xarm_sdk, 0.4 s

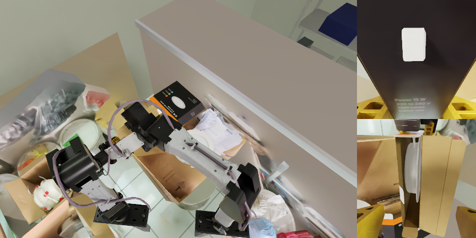R 247 145 245, 39 41 -82, 51 65 57, 69. L 287 264 51, 82 -50 -26, -55 -60 -58, 36. Camera -84 -12 890, 53 2 -84, 9 -100 3
right.set_servo_cartesian([247.2, 144.9, 245.4, 145.5, 2.5, 140.0])
right.set_gripper_position(623)
left.set_servo_cartesian([287.3, 264.2, 51.4, -114.1, -50.2, -102.5])
left.set_gripper_position(323)

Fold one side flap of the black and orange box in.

right.set_servo_cartesian([266.8, 130.1, 235.5, 145.1, 1.8, 140.0])
right.set_gripper_position(411)
left.set_servo_cartesian([287.4, 264.3, 51.4, -114.2, -50.3, -102.4])
left.set_gripper_position(229)
